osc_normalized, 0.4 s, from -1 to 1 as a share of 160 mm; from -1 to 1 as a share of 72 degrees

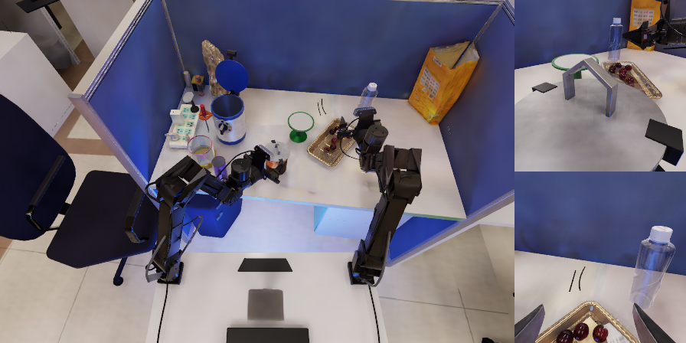R 550 -343 139, 98 12 -13, 12 -99 3, 80. L 389 -39 94, 70 -70 -15, -70 -71 1, 67. Camera -172 12 916, 52 1 -85, 1 -100 -1

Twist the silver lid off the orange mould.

[-0.419, 0.483, 0.196, -0.040, 0.071, 0.233, -0.60, -0.068, 0.001, 0.094, -0.008, 0.002, -0.284, -0.23]
